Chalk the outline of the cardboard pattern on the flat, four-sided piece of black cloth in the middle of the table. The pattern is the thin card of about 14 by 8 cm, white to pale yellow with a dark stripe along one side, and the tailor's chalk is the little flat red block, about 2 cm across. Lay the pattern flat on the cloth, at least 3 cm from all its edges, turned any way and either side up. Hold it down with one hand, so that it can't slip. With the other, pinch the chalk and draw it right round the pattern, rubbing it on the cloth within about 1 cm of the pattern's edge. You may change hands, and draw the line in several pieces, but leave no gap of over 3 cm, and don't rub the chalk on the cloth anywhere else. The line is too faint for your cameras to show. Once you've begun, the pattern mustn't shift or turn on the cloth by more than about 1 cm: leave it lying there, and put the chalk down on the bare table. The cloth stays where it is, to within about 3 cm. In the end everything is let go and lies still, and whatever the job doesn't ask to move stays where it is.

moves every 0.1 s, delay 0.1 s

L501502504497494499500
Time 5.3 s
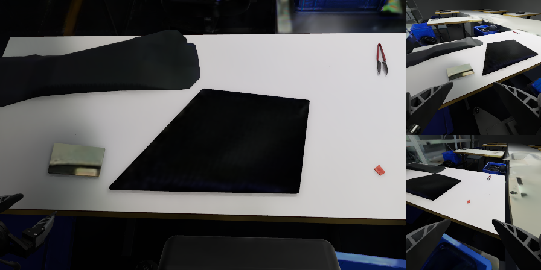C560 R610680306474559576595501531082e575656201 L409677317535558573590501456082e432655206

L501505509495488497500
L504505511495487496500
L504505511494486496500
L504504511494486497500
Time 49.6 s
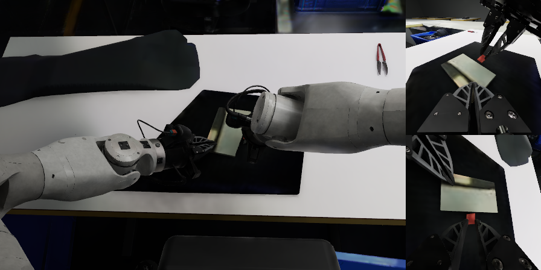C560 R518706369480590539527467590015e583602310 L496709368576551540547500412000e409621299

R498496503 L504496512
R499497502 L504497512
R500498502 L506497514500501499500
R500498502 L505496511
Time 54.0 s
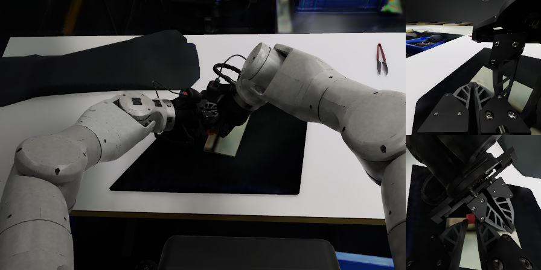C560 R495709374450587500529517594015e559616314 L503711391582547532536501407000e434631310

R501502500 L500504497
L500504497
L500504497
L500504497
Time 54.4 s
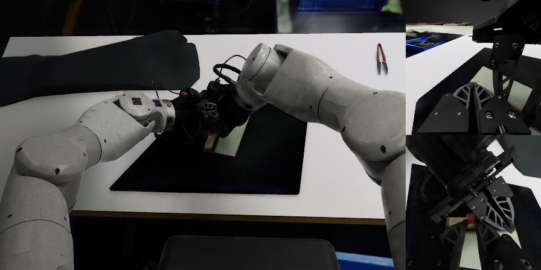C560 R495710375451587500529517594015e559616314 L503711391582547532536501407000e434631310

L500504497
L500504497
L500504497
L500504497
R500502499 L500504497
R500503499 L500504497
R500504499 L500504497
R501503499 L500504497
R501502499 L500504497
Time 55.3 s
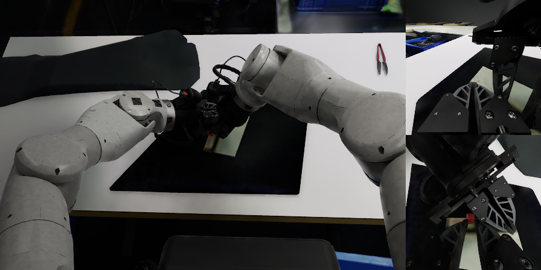C560 R495710375450587500529517594015e558617313 L503711391582547532536501407000e434631310

R502502499 L500504497
R502502499 L500504497
R502502499 L500504497
R501502499 L500504497
R501502499 L500504497
R502502499 L500504497
R501502499 L500504497
R501502499 L500504497
R501502499 L500504497
R501502500 L500504497
R501502500 L500504497
R502502499 L500504497
R502502499 L500504497
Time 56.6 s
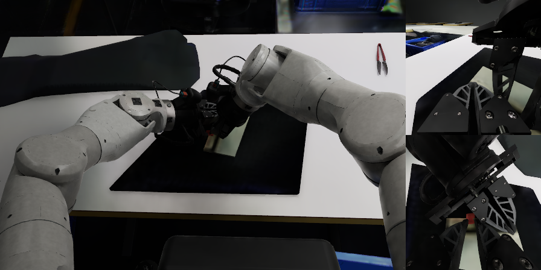C560 R495710374450587500529517594015e558617313 L503711391582547532536501407000e434631310

R502501499 L500504497
R502501499 L500504497
R502501500 L500504497
R501495500 L500504497
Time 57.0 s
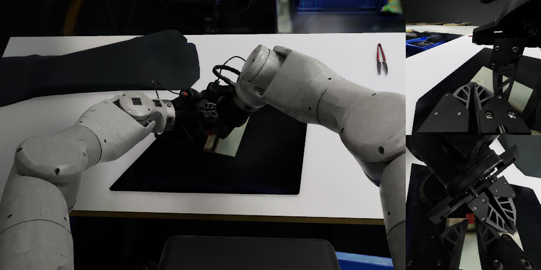C560 R495710374450587500529517594015e559616314 L503711391582547532536501407000e434631310

R500489500 L500504497
R500484502 L500504497
R499484505 L500504497
R503488503 L500504497
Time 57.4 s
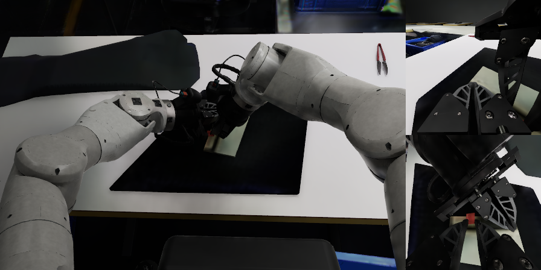C560 R496707373452588499529517594015e561614314 L503711391582547532536501407000e434631310

R508491501 L500504497
R512491500 L500504497
R512491500 L500504497
R511491500 L500504497
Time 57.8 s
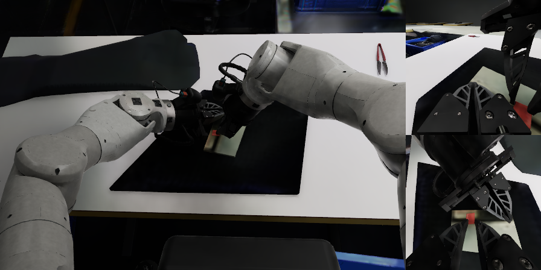C560 R500706372451587499529517594015e566612314 L503711391582547532536501407000e434631310

R512491500 L500504497
R511492500 L500504497
R512494501 L500504497
R512495501502501502490 L500504497
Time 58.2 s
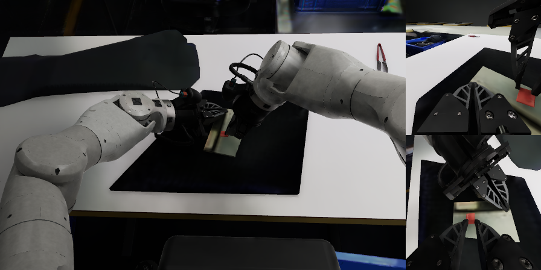C560 R505705370451587499529518594015e572610313 L503711391582547532536501407000e434631310

R514496501503502502490 L500504497
R513496500503502502490 L500504497
R512495500502502503490 L500504497
R513496500502502502490 L500504497
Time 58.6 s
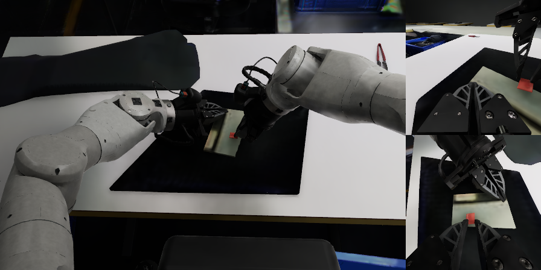C560 R511705369449586502531516594015e578609311 L503711391582547532536501407000e434631310

R513496501503502502490 L500504497
R507495501 L500504497
R508495502 L500504497
R510495502503501502490 L500504497
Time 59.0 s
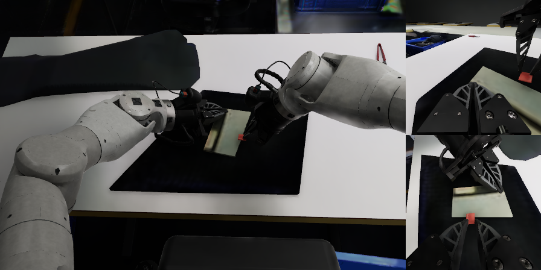C560 R515706368448585504532515594015e584608309 L503711391582547532536501407000e434631310

R514496501503502502490 L500504497
R514497500502502502490 L500504497
R512496501503501502490 L500504497
R514496501503502502490 L500504497
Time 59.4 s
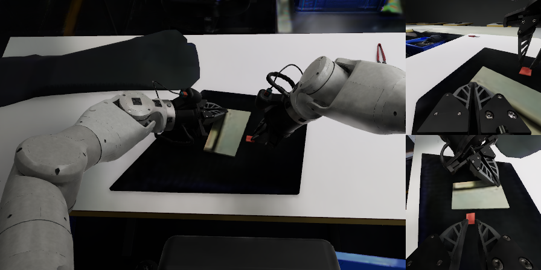C560 R521706367446584508533513594015e589607307 L503711391582547532536501407000e434631310

R513496500503502502490 L500504497
R508495502 L500504497
R508495502 L500504497
R510495502502501502490 L500504497
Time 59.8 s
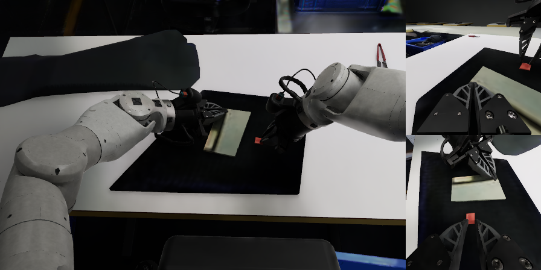C560 R526706365445583510534511593015e594607304 L503711391582547532536501407000e434631310

R514496501503502502490 L500504497
R514497501503502502490 L500504497
R513496501503502502490 L500504497
R514496501503502502490 L500504497
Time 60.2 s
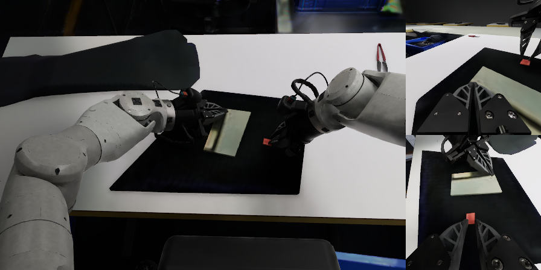C560 R531707364444582513536510593015e598607301 L503711391582547532536501407000e434631310

R514496500503502502490 L500504497
R508496502 L500504497
R508496502 L500504497
R510495502502501502490 L500504497
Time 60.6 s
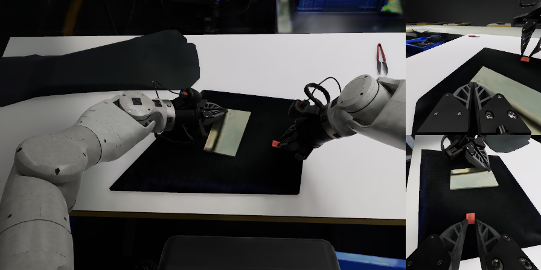C560 R536707363443581515537508593015e602607298 L503711391582547532536501407000e434631310

R515496502503502502490 L500504497
R514496501503502502490 L500504497
R513497501503502502490 L500504497
R514497501503502502490 L500504497
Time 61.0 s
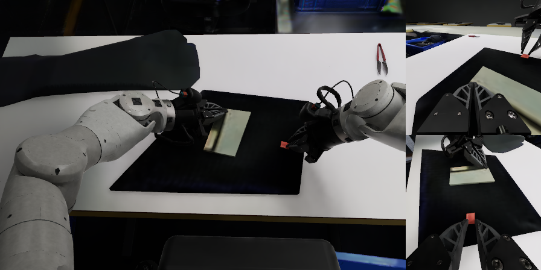C560 R541707362442579519539507592015e605607295 L503711391582547532536501407000e434631310

R514497500502502502490 L500504497
R509497501 L500504497
R508497501502501501490 L500504497
R510497500503501502490 L500504497
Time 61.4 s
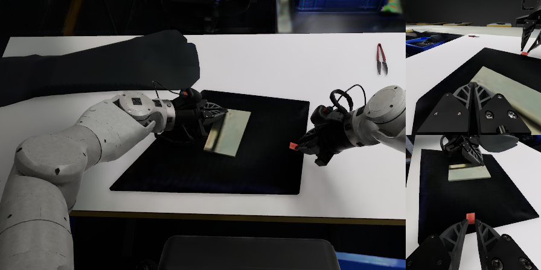C560 R546707361441578521540506592015e609607292 L503711391582547532536501407000e434631310

R515497500503502502490 L500504497
R515497500502502502490 L500504497
R514497501502502502490 L500504497
R514498501503502502490 L500504497
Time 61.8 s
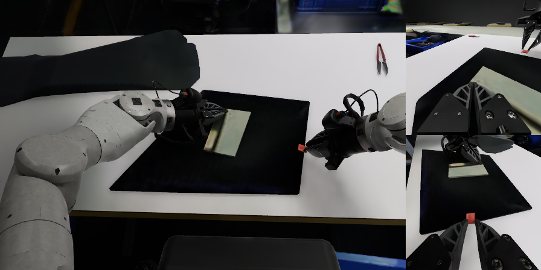C560 R551707359439576524542504591015e611607288 L503711391582547532536501407000e434631310

R515498501503502501490 L500504497
R509497501 L500504497
R508496502502501501490 L500504497
R511496502503502502490 L500504497
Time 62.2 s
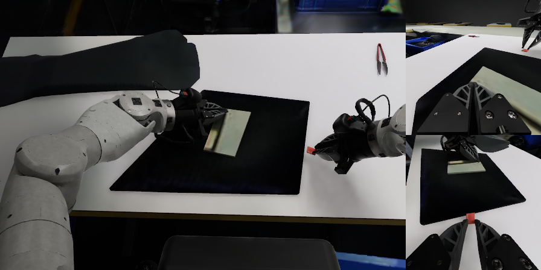C560 R556708358439575527543503590015e614607285 L503711391582547532536501407000e434631310

R516497501503502502490 L500504497
R514498501502502502490 L500504497
R512497502 L500504497
R511497502502502501490 L500504497
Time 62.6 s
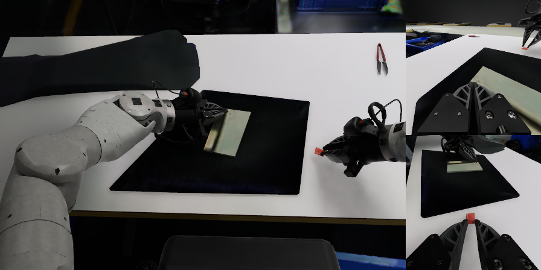C560 R561708357438573529544502590015e616607282 L503711391582547532536501407000e434631310

R511497502503502501490 L500504497
R510497501 L500504497
R508497502 L500504497
R506497503502501501490 L500504497
